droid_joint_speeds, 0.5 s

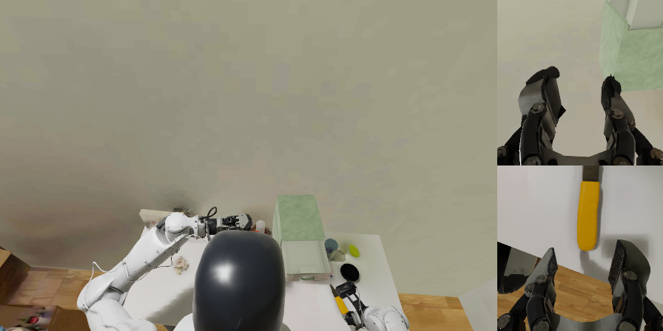R joints -149 -44 145 -133 -30 -21 65, 224 -427 79, 35 11 -93, 44 -90 6, 62. L joints 38 -46 -52 -113 121 -25 34, 400 -11 383, 15 -98 -10, 2 10 -99, 43. Camera -76 -33 1198, 69 4 -72, 6 -100 1

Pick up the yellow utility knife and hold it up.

[0.03, 0.14, -0.02, 0.09, 0.17, 0.13, 0.14, 0.48, -0.13, -0.06, 0.08, 0.07, 0.12, 0.03, 0.13, 0.65]
